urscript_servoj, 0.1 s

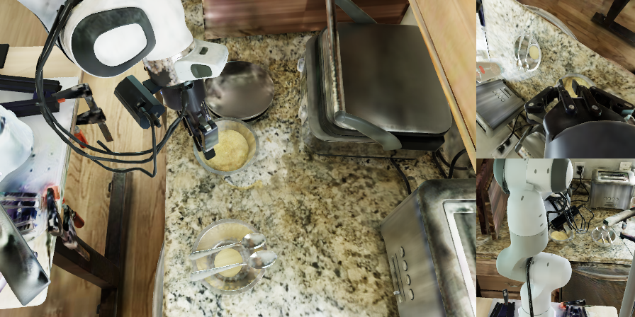R joints -11 -5 1 -151 -49 156 3, 464 -101 108, 20 -36 -91, -46 79 -41, 28. Camera 498 -462 755, 4 46 -89, 100 -6 1
servoj([-0.1889, -0.0857, 0.0208, -2.6295, -0.8529, 2.7254, 0.0540])
rq_move(173)

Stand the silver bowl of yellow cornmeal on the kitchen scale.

servoj([-0.1410, -0.1364, 0.0743, -2.7037, -0.8853, 2.7663, 0.0490])
rq_move(111)
